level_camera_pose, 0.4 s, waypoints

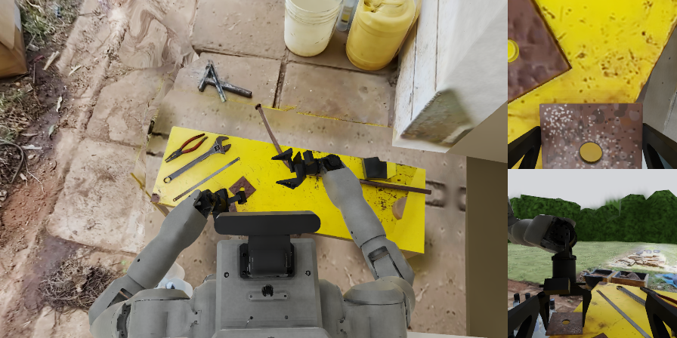R 72 1205 488, -95 -24 -18, -19 -1 98, 88. L -104 1362 391, 34 93 12, 26 3 -96, 80. Camera 1383, -1 93 38, 100 1 0
R518801372405476482481499598088 L474840348534593512526503404080

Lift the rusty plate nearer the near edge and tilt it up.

R518802372404477482482499598088 L474827353573565521526502403064
